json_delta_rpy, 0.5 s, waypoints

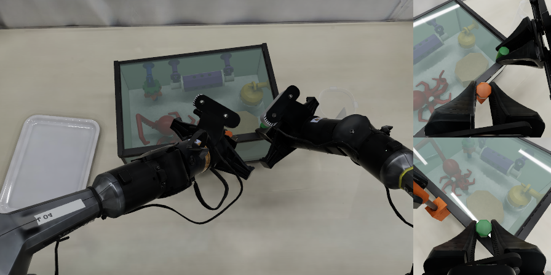R 323 -111 163, 44 52 -74, 77 -64 1, 18. L 287 -30 198, 53 -42 -73, -61 -79 1, 17. Camera 3 4 852, 40 1 -92, -2 -100 -1

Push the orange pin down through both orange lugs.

{"right": {"position": {"x": -3.0, "y": -0.1, "z": 0.1}, "rotation": {"roll": 0.2, "pitch": 1.2, "yaw": 0.5}, "grip": 0.00}, "left": {"position": {"x": -0.6, "y": -0.1, "z": -5.5}, "rotation": {"roll": 0.0, "pitch": -0.1, "yaw": 0.0}, "grip": 0.00}}
